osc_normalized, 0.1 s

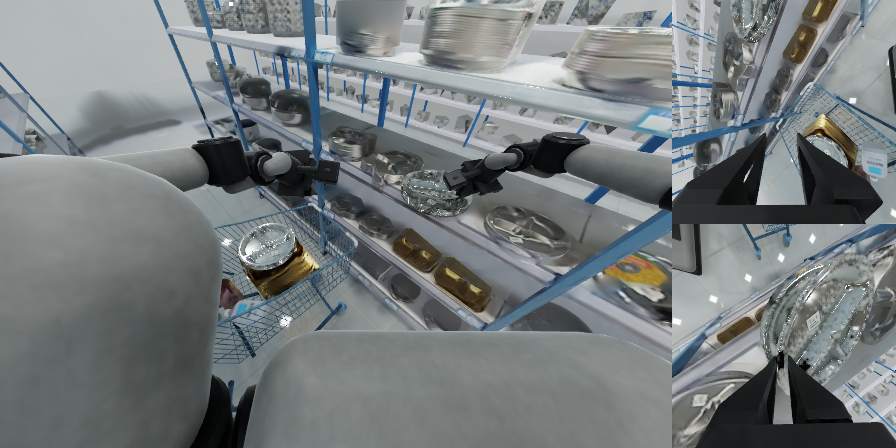R 573 -311 92, 32 10 -94, 90 26 34, 13. L 506 119 168, 53 -42 -74, -76 14 -63, 37. Base. Camera 65 61 481, 70 0 -71, 1 -100 0

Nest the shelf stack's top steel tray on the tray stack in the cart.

[-0.026, 0.005, 0.010, 0.017, -0.078, 0.010, 1.00, 0.002, 0.011, -0.013, 0.048, -0.014, -0.060, 0.29, 0.000, 0.000, 0.000]
